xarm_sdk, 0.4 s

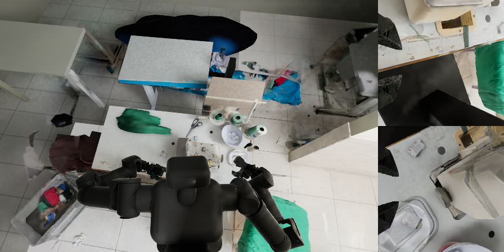R 171 -330 136, 22 27 -94, 77 -64 0, 42. L 136 157 59, -22 -51 -83, -92 39 1, 43. Camera 16 -14 1451, 34 0 -94, -2 -100 -1
right.set_servo_cartesian([171.1, -330.4, 135.9, -180.0, -20.1, 50.3])
right.set_gripper_position(381)
left.set_servo_cartesian([136.3, 157.4, 59.4, 179.6, -33.7, -112.8])
left.set_gripper_position(385)

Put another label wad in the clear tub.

right.set_servo_cartesian([170.8, -330.4, 135.7, -180.0, -20.1, 50.2])
right.set_gripper_position(387)
left.set_servo_cartesian([168.2, 207.0, 54.7, 179.7, -32.1, -117.2])
left.set_gripper_position(398)
